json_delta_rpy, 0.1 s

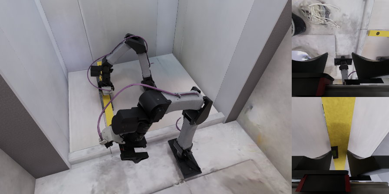R 327 -347 85, 18 15 -97, 98 -2 18, 53. L 278 328 367, 45 0 -89, 1 -100 1, 87. Camera 329 666 1004, -21 -67 -71, -95 30 0

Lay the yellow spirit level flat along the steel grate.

{"right": {"position": {"x": -0.5, "y": 0.1, "z": 0.1}, "grip": 0.30}}
